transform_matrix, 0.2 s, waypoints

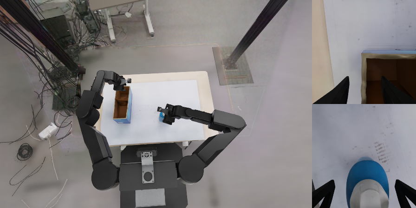R 342 -121 152, 13 42 -90, 96 -28 1, 84. L 574 162 142, -3 -34 -94, -100 8 0, 44. Camera 79 -43 1213, 31 -2 -95, -6 -100 0
right matrix: 0.249 0.960 0.131 0.342 0.863 -0.281 0.420 -0.121 0.440 0.009 -0.898 0.152; gripper: 0.084
left matrix: -0.076 -0.997 -0.028 0.574 -0.937 0.081 -0.338 0.162 0.340 0.000 -0.941 0.142; gripper: 0.044

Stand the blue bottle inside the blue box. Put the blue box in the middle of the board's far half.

right matrix: 0.251 0.959 0.131 0.342 0.862 -0.283 0.420 -0.121 0.440 0.008 -0.898 0.152; gripper: 0.082
left matrix: -0.076 -0.997 -0.029 0.574 -0.937 0.081 -0.339 0.161 0.340 0.002 -0.940 0.141; gripper: 0.042
